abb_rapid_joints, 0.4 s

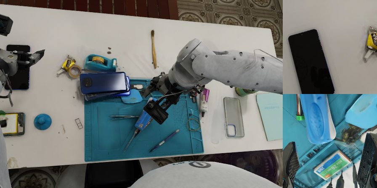R joints 9 -59 -23 -100 -42 -57 34, 331 -62 121, -17 18 -97, 69 72 2, 59. L joints 88 -75 -111 -117 56 -24 -64, 460 343 209, 79 -23 -57, -26 -96 2, 120. Camera 153 196 852, 25 -27 -93, -7 -96 26
T_ROB_R: MoveAbsJ [9.1,-59.3,-23.4,-100.1,-42.4,-57.3,34.3], vmax, fine, tool0;
T_ROB_R: g_MoveTo 58.6;
T_ROB_L: MoveAbsJ [87.5,-74.8,-111.4,-117.0,56.3,-24.1,-64.0], vmax, fine, tool0;
T_ROB_L: g_MoveTo 120.2;

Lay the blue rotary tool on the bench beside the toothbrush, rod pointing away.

T_ROB_R: MoveAbsJ [11.0,-64.2,-32.7,-100.6,-54.3,-53.8,21.4], vmax, fine, tool0;
T_ROB_R: g_MoveTo 59.6;
